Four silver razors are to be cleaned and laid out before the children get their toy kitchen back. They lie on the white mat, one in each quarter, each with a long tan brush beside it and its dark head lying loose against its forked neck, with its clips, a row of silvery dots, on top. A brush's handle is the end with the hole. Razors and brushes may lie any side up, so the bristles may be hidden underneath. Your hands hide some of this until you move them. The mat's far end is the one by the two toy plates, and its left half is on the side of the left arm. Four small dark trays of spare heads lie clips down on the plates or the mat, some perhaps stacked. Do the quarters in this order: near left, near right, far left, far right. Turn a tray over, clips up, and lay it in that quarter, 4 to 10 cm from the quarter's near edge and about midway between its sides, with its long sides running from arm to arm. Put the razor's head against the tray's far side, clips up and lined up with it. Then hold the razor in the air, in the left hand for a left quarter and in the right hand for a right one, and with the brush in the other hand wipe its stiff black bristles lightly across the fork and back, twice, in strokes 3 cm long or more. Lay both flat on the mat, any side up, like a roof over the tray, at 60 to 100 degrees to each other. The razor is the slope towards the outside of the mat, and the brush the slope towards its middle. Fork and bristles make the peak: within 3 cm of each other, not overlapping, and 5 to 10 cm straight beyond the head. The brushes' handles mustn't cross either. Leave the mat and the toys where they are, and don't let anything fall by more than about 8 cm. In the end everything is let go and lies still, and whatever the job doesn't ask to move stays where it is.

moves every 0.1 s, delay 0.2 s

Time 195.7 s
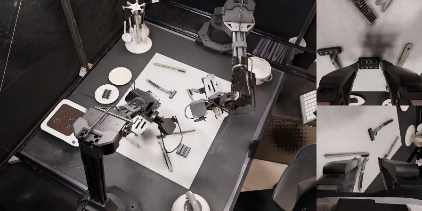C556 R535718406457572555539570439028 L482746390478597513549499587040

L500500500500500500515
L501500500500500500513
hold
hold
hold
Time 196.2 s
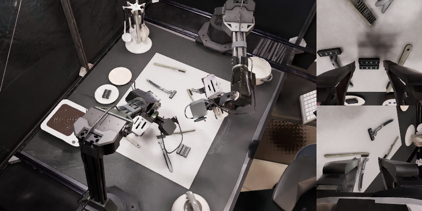C556 R535718406457572555539570439028 L482746390478597513549499587053

hold
L500490498502497497500
L500481494503495495500
L511481503500492490500
L522487512496490486500
L517493513496492489500
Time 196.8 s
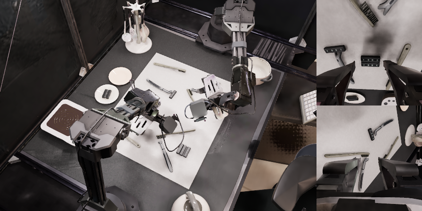C556 R535718406457572555539570439028 L484742390483598514545495589053

L518496519496494491500
L519497523496496491500
L518497524496496491500
L512497518498497493500
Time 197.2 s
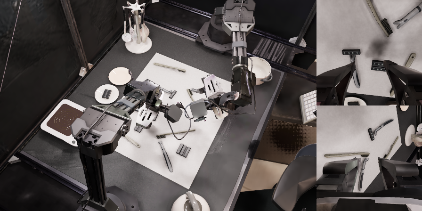C556 R535718406457572555539570439028 L492740396495600508538495592053

L507503514498499496500
L504508512
L502509511499500499500
L501506508
